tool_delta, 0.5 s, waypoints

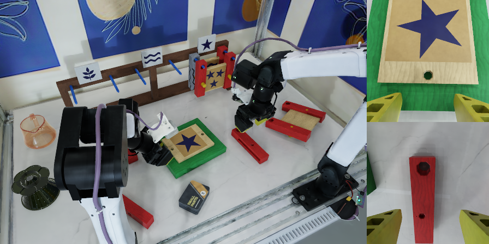R 226 615 601, -5 100 8, 86 0 51, 57. L -57 647 521, 54 77 34, 54 0 -84, 51. Camera 693, 0 70 71, 100 0 0

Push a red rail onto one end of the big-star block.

R483489499500489499499 L501500499500500499499
